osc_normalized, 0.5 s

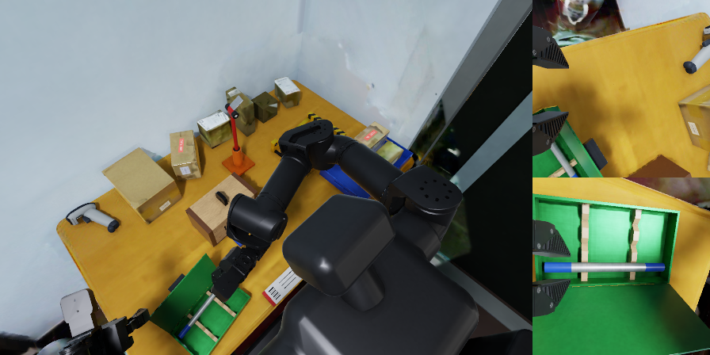R 287 126 78, 18 38 -91, 95 18 26, 27. L 334 352 221, 40 -14 -91, -34 -94 0, 52. Camera 21 188 1002, 41 -38 -83, -68 -73 0

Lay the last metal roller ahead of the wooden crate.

[0.049, 0.009, -0.183, 0.000, 0.000, 0.000, 0.51, 0.000, 0.000, 0.000, 0.000, 0.000, 0.000, 0.02]
